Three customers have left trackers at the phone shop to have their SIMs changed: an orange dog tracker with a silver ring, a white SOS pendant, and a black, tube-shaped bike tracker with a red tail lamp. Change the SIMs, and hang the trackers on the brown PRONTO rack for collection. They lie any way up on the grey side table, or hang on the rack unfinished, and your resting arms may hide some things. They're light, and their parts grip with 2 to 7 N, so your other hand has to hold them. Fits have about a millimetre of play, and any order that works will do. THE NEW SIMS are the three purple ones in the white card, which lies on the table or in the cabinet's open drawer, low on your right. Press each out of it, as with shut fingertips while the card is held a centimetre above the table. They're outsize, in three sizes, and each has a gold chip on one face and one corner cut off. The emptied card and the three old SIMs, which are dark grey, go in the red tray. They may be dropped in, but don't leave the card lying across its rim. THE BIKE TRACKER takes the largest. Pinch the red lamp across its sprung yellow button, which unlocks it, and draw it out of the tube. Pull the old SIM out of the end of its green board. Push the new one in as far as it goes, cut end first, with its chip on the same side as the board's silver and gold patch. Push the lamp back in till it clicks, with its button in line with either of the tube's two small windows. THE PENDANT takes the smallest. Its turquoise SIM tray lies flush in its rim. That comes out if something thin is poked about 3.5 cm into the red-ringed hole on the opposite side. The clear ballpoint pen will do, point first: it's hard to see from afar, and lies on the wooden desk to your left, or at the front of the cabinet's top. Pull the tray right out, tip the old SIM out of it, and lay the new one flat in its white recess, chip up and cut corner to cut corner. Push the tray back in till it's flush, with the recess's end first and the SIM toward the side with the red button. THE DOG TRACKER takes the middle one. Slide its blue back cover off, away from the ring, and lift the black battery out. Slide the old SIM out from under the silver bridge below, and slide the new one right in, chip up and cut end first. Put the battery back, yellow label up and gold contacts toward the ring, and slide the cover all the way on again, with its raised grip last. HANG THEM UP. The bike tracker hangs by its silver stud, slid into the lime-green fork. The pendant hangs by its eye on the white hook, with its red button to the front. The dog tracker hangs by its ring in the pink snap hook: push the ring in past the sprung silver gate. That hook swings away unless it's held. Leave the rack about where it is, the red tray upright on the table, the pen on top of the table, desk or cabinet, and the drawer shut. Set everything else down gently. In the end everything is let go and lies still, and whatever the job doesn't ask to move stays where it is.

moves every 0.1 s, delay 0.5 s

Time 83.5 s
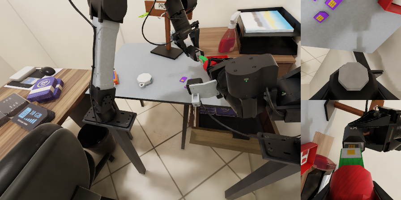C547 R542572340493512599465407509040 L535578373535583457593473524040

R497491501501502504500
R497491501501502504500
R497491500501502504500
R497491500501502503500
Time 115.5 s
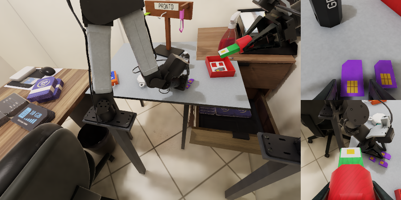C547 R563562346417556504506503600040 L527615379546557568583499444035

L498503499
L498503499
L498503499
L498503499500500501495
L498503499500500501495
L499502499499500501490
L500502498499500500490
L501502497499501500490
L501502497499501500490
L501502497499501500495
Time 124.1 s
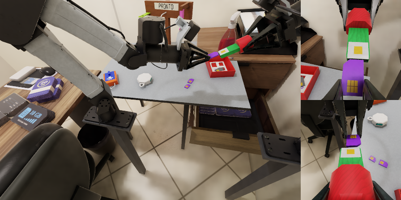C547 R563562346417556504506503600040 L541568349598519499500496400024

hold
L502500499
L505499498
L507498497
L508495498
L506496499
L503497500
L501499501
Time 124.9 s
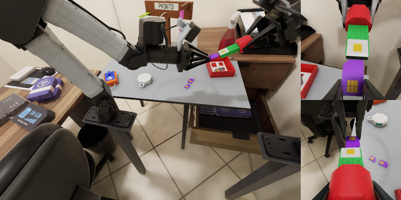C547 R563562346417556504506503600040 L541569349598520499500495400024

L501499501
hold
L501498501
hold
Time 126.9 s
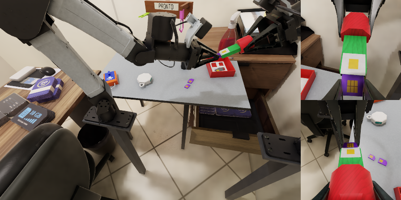C547 R564562347417556504507503600040 L547567348598522499500495400024

hold
hold
L500499499501500499515
L500499499501500499515
L500500500501500500509
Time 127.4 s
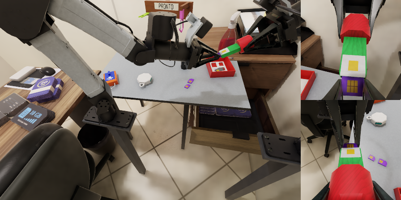C547 R564562347417556505507503600040 L547567348598522499500495400024

R501502500 L499502502
R501502500 L499502501
R501502500 L499503501
R502502500 L484506504
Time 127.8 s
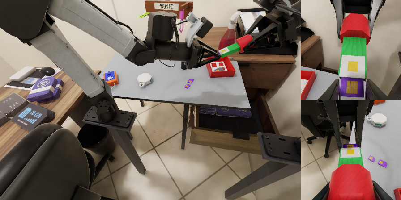C547 R563561347416555505507503600040 L548566347598521499500496400033

R502502500 L470510506500499502500
R502502500 L466512505
L465511504
L465513503
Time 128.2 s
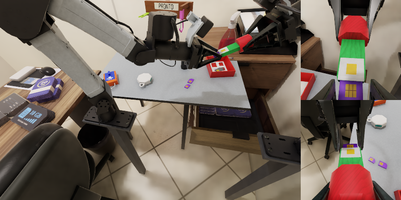C547 R563561347416554504507503600040 L548566347598521499500497400037

L468520514498494503500
L475524523497488504500
L483525523497487505500
L484525530498483504531
L482528536497480505531
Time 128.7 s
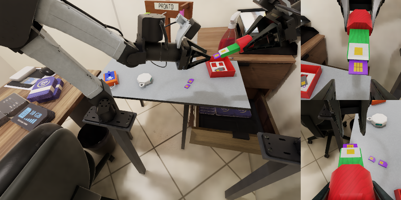C547 R563562346417555504507503600040 L537567350598521502502497400037

L481531535496481506514
L480530536496480505500
L480529538496479504500
L481528531496481505500
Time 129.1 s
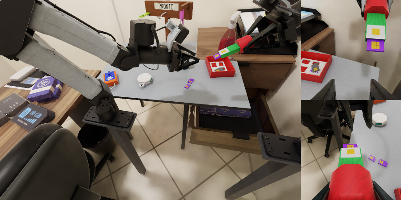C547 R563562346417556504507503600040 L533571355597523510511498401046

L480529532495481505500
L478528536496479504500
L479527531496481504500
L482522534497481503500
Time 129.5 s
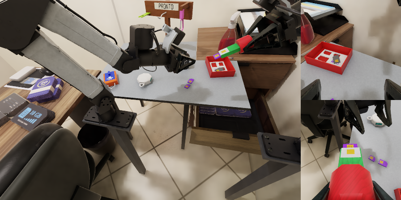C547 R563562346417556504507503600040 L530576366593525527528498404068

L484515539498480501500
L487511537498482501500
L490511539499481500500
L491513538499481499500
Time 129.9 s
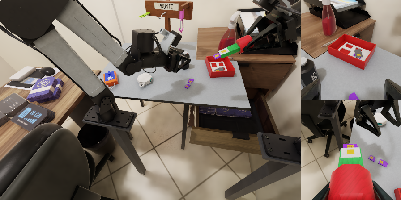C547 R563562346417556504507503600040 L526582376586528543545499411068

L490518534498483501500
L495517526498489500500
L503511520499494498500
L506511516499497498500
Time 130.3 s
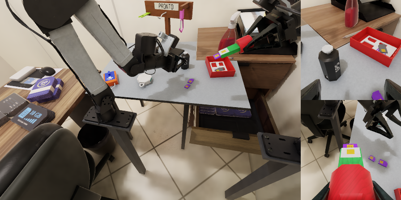C547 R563562346417556504507503600040 L523588386576531556559500419068

L505510513498498498500
L503508511498498498500
L502507509498498498500
L501506507498499498500
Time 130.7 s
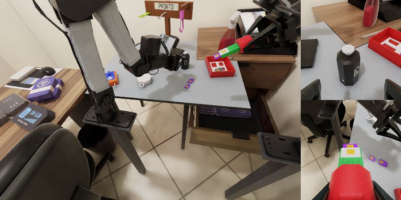C547 R563562346417556504507503600040 L524593395569532565569501427068

L499507504498499499500
L498508501498499501500
L497509499497499502500
L498507499497499501500
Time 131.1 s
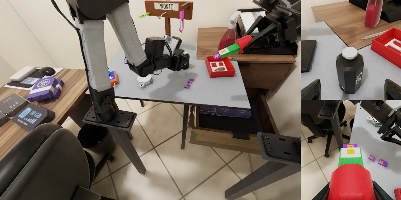C547 R563562346417556504507503600040 L527596399568531566569501428068

L498505499
L497504500
L497504500
L497504500
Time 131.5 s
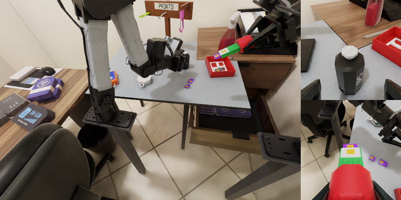C547 R563562346417556504507503600040 L528597399568532566569501428068

L497504500
L498504500
L498503499
L498503499
L499502499
L499502499
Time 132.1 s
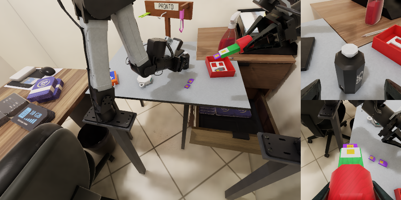C547 R563562346417556504507503600040 L527598399568533566569500428068

L499502499
L499502499
L499502499
L499502499
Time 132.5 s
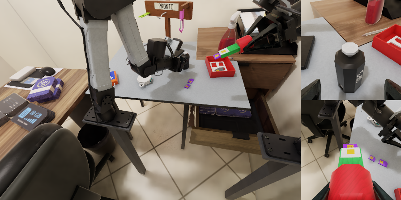C547 R563562346417556504507503600040 L527598399568533566570499428068

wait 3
L504505507501499502500
L509507514502498503500
L512505517503498502500
L514498518504499500500
L513497516503499500500
L512496516503499500500
L508495513503499500500
L507496512503499500500
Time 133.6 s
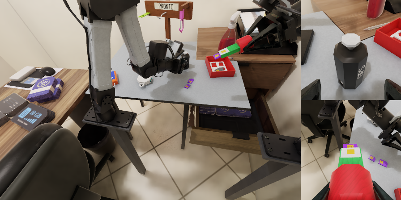C547 R563562346417556504507503600040 L528602400566536565570500429068

L506497512503499500500
L507497513503499500500
L507496514503499500500
L507495513503499499500
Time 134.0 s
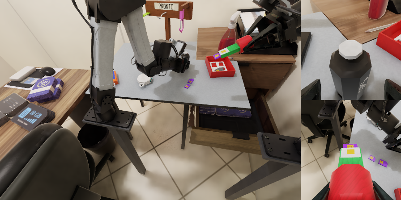C547 R563562346417556504507503600040 L532603404566536566570500429068

L505495511503499499500
L502495509
L502493509503499499500
L502491509503499499500
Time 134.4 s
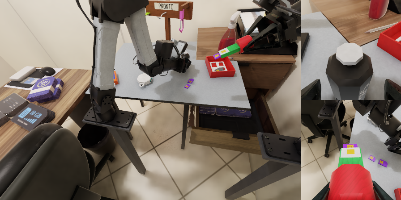C547 R563562346417556504507503600040 L533605405566536566570501429068

L502491509503499499500
L501493507
L500496504
L500497503
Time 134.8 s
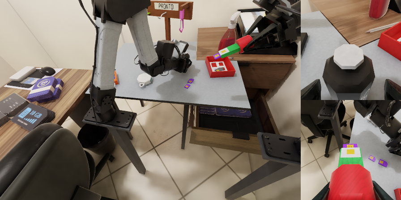C547 R563562346417556504507503600040 L534606406566537566570501429068

L501498502
L501498501
hold
hold
